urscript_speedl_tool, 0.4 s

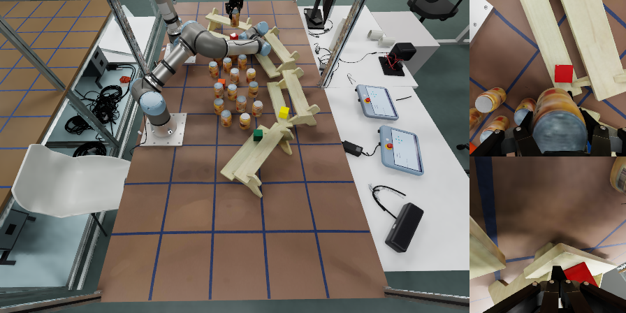R 45 944 1554, -43 67 61, -90 -29 -31, 0. L -8 754 1541, 0 100 0, 77 1 64, 65. Camera 1005, -1 87 49, 100 1 0

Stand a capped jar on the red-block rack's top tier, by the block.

speedl(in_tool([0.000, 0.000, 0.000, 0.00, 0.00, 0.00]), a=5) # right
rq_move(254) # right
speedl(in_tool([0.088, 0.178, 0.082, 0.00, 0.00, -0.51]), a=5) # left
rq_move(183) # left
